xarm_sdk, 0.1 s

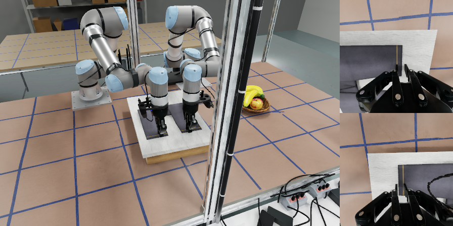R 646 -80 108, 0 0 -100, -100 5 0, 22. L 657 64 105, 0 0 -100, 100 -6 0, 24. Camera 1498 -334 815, -78 28 -55, 34 94 0
right.set_servo_cartesian([645.9, -80.0, 107.9, 179.8, 0.1, -93.0])
right.set_gripper_position(212)
left.set_servo_cartesian([656.8, 64.3, 105.3, -179.8, 0.1, 86.7])
left.set_gripper_position(232)

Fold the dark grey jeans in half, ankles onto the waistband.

right.set_servo_cartesian([645.0, -79.7, 106.1, 179.7, 0.0, -92.8])
right.set_gripper_position(0)
left.set_servo_cartesian([656.1, 63.8, 104.5, -179.8, 0.1, 86.6])
left.set_gripper_position(2)
